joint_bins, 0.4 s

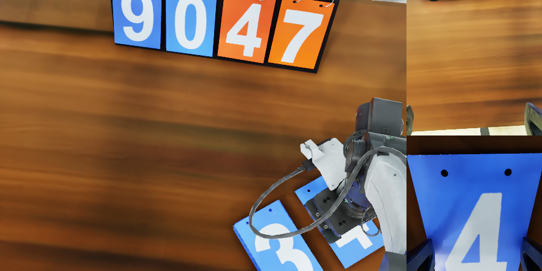R joints -1 113 72 -50 0 -41, 345 -237 19, 0 0 -100, 64 -76 0, 74. L joints 14 77 99 -83 6 11, 276 283 323, 49 2 -87, 2 -100 -1, 98. Camera 96 -60 861, 37 6 -93, 18 -98 1

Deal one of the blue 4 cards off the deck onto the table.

128 129 129 127 128 127 255 128 128 128 128 128 128 255
